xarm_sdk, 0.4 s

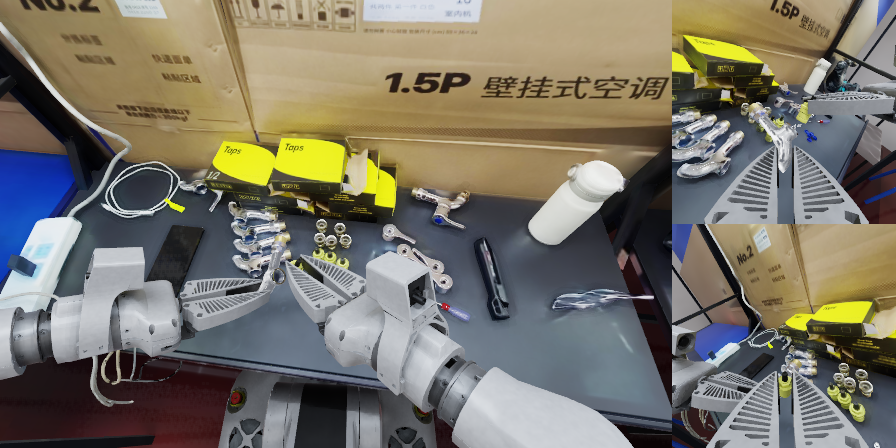R 542 34 142, 62 69 -38, 60 -72 -34, 17. L 522 103 89, 40 -81 -44, -73 -57 38, 19. Camera 353 -37 562, 53 5 -85, 5 -100 -2
right.set_servo_cartesian([541.8, 34.4, 141.8, -137.7, -59.2, 1.5])
right.set_gripper_position(120)
left.set_servo_cartesian([521.7, 103.4, 89.2, 139.1, -54.4, -17.0])
left.set_gripper_position(132)

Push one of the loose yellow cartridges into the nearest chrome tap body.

right.set_servo_cartesian([533.4, 39.0, 149.2, -129.2, -56.5, -5.3])
right.set_gripper_position(0)
left.set_servo_cartesian([511.5, 92.1, 94.5, 125.6, -52.4, 2.4])
left.set_gripper_position(0)
